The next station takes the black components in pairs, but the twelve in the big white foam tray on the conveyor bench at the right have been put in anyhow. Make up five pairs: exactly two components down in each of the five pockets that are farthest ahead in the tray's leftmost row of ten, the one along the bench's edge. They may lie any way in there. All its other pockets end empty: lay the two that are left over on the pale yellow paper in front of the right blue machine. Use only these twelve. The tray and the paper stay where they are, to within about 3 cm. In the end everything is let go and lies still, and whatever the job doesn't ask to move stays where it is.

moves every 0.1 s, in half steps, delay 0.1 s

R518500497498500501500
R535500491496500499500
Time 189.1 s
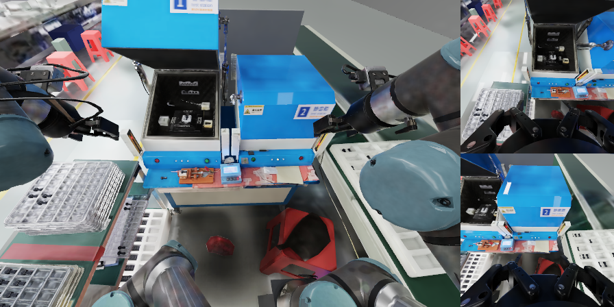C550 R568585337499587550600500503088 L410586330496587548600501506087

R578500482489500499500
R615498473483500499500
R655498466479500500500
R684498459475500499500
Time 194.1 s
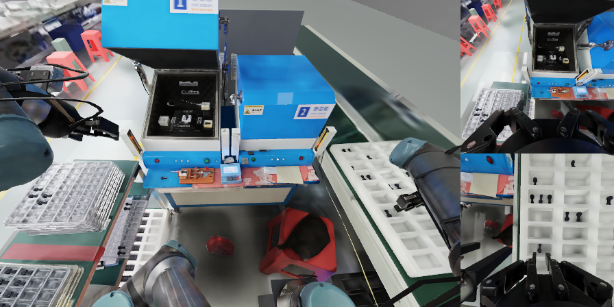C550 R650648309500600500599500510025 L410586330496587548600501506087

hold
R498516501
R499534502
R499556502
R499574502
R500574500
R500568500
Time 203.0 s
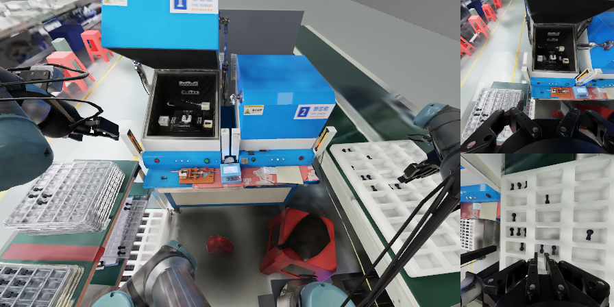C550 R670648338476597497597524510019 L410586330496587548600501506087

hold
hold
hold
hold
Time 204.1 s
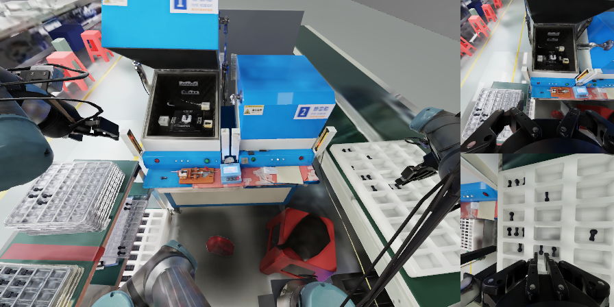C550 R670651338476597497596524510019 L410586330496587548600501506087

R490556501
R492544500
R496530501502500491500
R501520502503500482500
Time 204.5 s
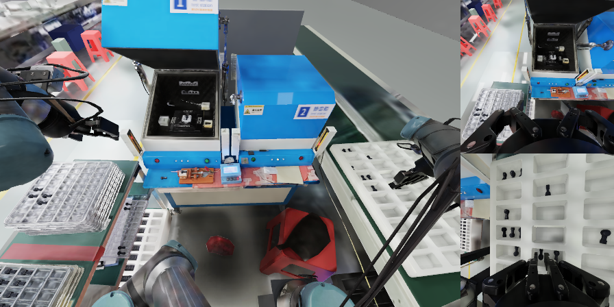C550 R669660338476597497596524510019 L410586330496587548600501506087

R502514501504500472500
R504506501504500463500
R504504501503500461500
R506502500503500461500
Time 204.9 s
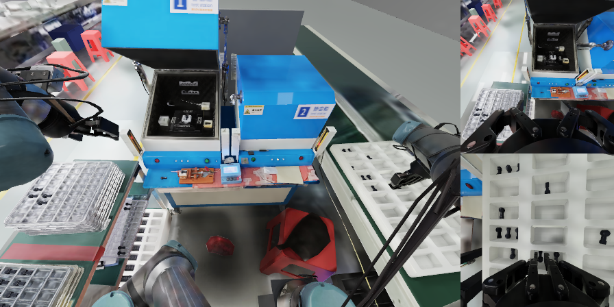C550 R669662338483599498598517510019 L410586330496587548600501506087

R504502501504500472482
R502500499502500480482
R500500500501500489482
hold
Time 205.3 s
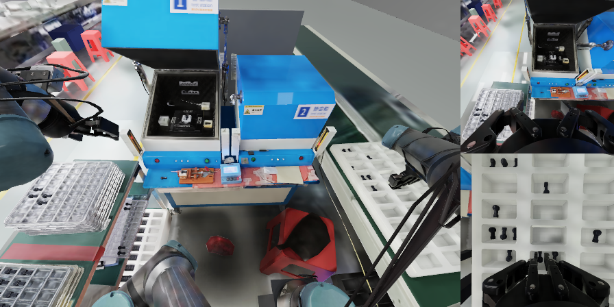C550 R670662338498600500599502511016 L410586330496587548600501506087

R498498501501500498488
R498498501499500498488
R498498501500500500488
hold
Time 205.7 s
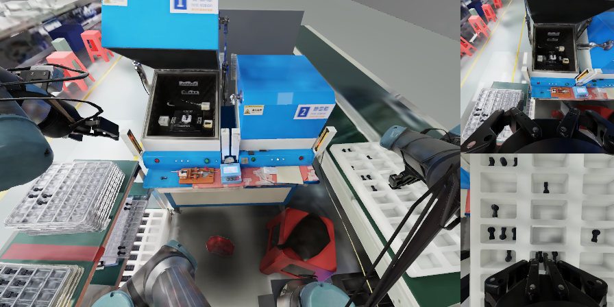C550 R670662338499600500599501511013 L410586330496587548600501506087

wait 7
R500482500
R500466500
R500440500
R500418500
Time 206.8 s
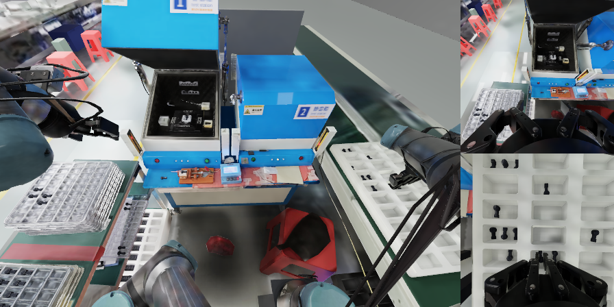C550 R670661338499600500599501511013 L410586330496587548600501506087

R485418498
R469424495
R428446490
R394464488
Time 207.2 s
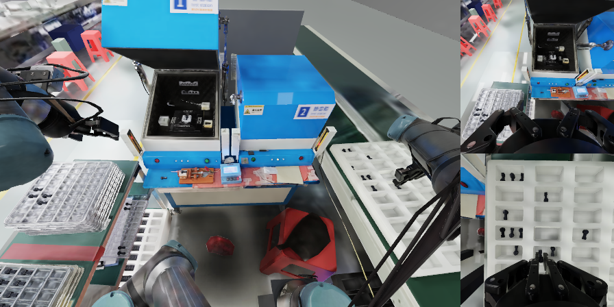C550 R668651338499600500599501511013 L410586330496587548600501506087

R372482485
R363492483
R383498485
R404500487
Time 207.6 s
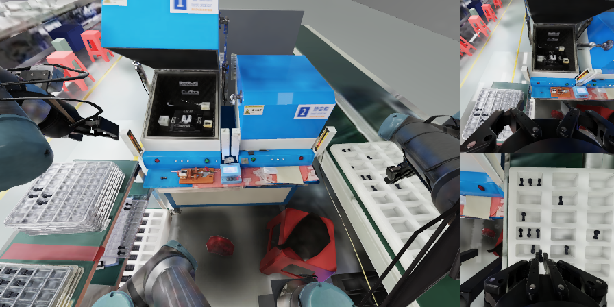C550 R654648337499600500599501511013 L410586330496587548600501506087

R434502491
R460502493
R478502496
R489502497
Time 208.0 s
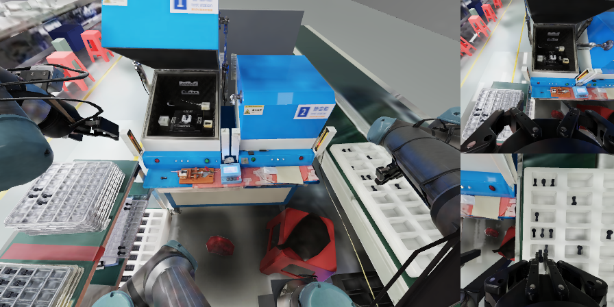C550 R645647336499600500599501511013 L410586330496587548600501506087

R495502497
hold
hold
hold
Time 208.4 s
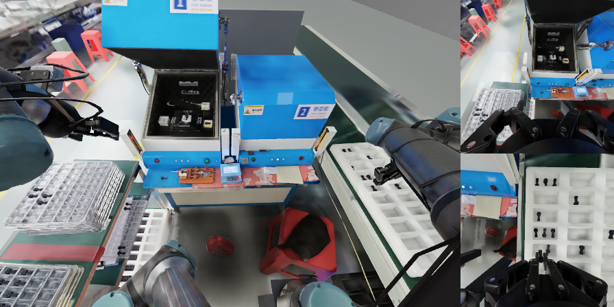C550 R644648336499600500599501511013 L410586330496587548600501506087

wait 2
R502514501
R502530501
R501554502
R501574502
R501574502
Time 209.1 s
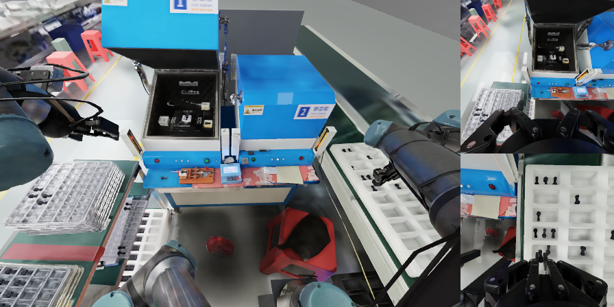C550 R644650336500600500599500511013 L410586330496587548600501506087

R500570500
R500556500
R500546500
R500530500500500500514
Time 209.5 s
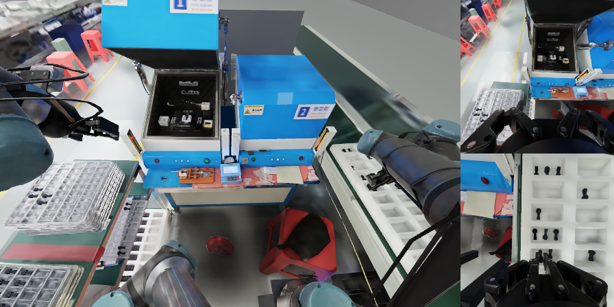C550 R644658336500600500599500511013 L410586330496587548600501506087

R500520500500500500506
R500512500500500500506
R499508498500500500506
R499506498
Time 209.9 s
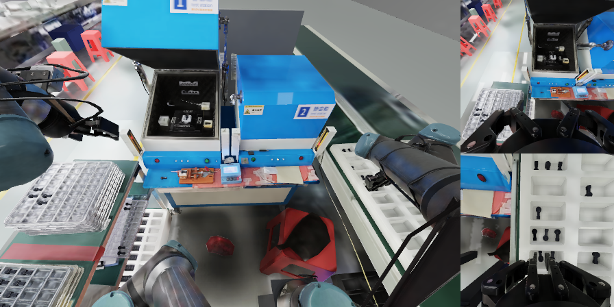C550 R644661336500600500599500511020 L410586330496587548600501506087

hold
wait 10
R501480502
R501462502
R501434502
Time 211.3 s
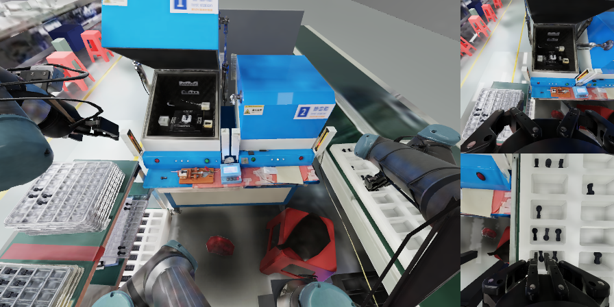C550 R644662336499600500599501511019 L410586330496587548600501506087

R502412501501500498500
R525414505502500491500
R546424507502500485500
R592446514503500474500
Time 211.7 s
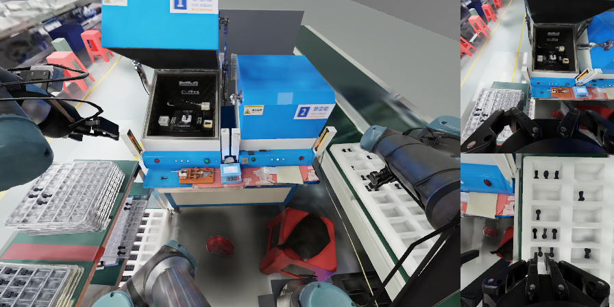C550 R645653336500600500599500511019 L410586330496587548600501506087

R633464518504500463500
R653478521505500461500
R661490522504500459500
R639494518504500465500
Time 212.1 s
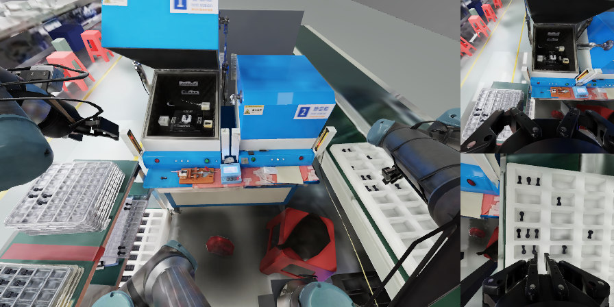C550 R658648338513599501599487511019 L410586330496587548600501506087

R613496516504500472500
R576496510502500480500
R548498506503500489500
R526498505500500494500
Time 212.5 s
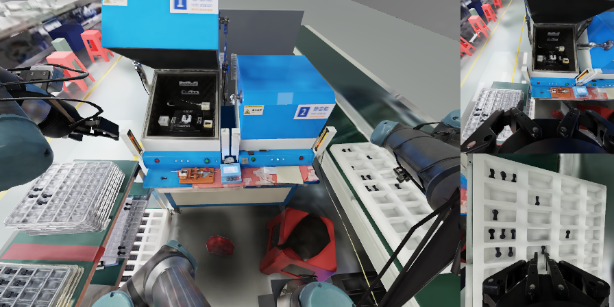C550 R672648340524597502596475510019 L410586330496587548600501506087

R513498502
R507498502
R502498501
hold
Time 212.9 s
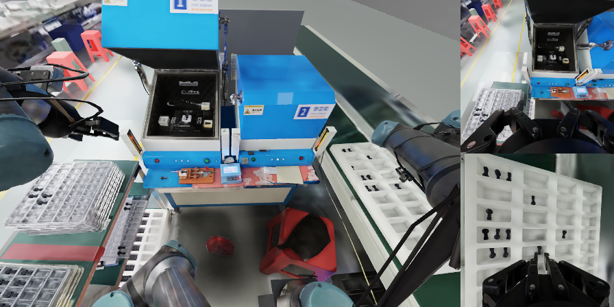C550 R675648340527596503596473510019 L410586330496587548600501506087

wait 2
R507514502
R511528501
R518550503
R523570501
R521572500
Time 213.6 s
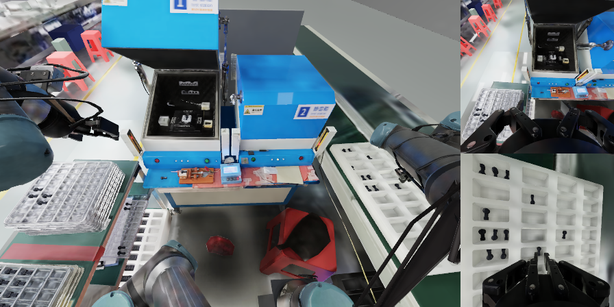C550 R676650340527596503596473510019 L410586330496587548600501506087

R516568499
R510556499
R506544500
R500532500499500511500
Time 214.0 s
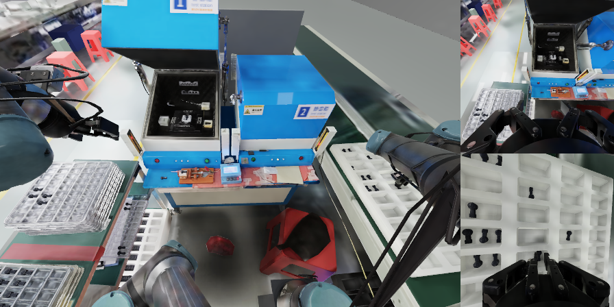C550 R678658340527596503596473510019 L410586330496587548600501506087

R498522499498500521500
R495514497497500532500
R494510500498500540500
R493506498496500543500
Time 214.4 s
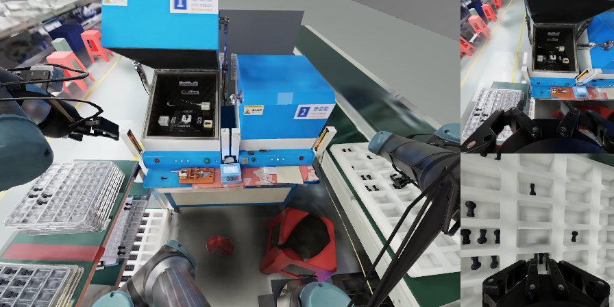C550 R678661340520598502597480511019 L410586330496587548600501506087

R493504498496502543500
R494502500497502532481
R496500499498500521481
R498500501500500513481
